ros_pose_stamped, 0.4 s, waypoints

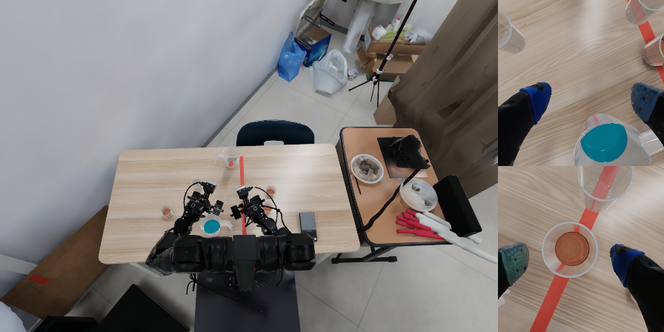R 311 -3 78, 52 24 -82, 43 -90 1, 70. L 308 137 137, 52 -24 -82, -41 -91 0, 70. Camera -171 5 1276, 50 -3 -87, -3 -100 2
right_pose: {position: {x: 0.3106, y: -0.0026, z: 0.0779}, orientation: {x: -0.930, y: -0.211, z: -0.294, w: 0.062}}
right_gripper: {position: 0.0700}
left_pose: {position: {x: 0.3080, y: 0.1373, z: 0.1365}, orientation: {x: 0.933, y: -0.201, z: 0.291, w: 0.065}}
left_gripper: {position: 0.0698}

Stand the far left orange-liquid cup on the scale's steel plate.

right_pose: {position: {x: 0.3130, y: -0.0004, z: 0.0488}, orientation: {x: -0.930, y: -0.212, z: -0.295, w: 0.064}}
right_gripper: {position: 0.0697}
left_gripper: {position: 0.0701}
